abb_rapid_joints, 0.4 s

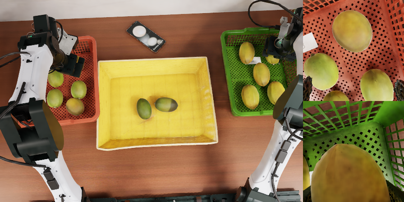R joints -22 142 126 -57 -3 -6, 520 -444 59, 30 -5 -95, -26 -97 -3, 61. L joints 7 123 105 -58 -1 24, 471 312 112, 25 4 -97, -27 -96 -11, 86. Camera 41 24 898, 35 0 -94, -4 -100 -1
T_ROB_R: MoveAbsJ [-21.9,141.9,125.7,-56.5,-3.5,-5.7], vmax, fine, tool0;
T_ROB_R: g_MoveTo 60.5;
T_ROB_L: MoveAbsJ [7.4,122.6,105.1,-57.9,-0.7,23.6], vmax, fine, tool0;
T_ROB_L: g_MoveTo 86.0;

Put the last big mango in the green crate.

T_ROB_R: MoveAbsJ [-21.9,143.6,122.8,-53.5,-2.0,-6.4], vmax, fine, tool0;
T_ROB_R: g_MoveTo 56.1;
T_ROB_L: MoveAbsJ [7.8,120.4,106.7,-59.2,-1.8,23.4], vmax, fine, tool0;
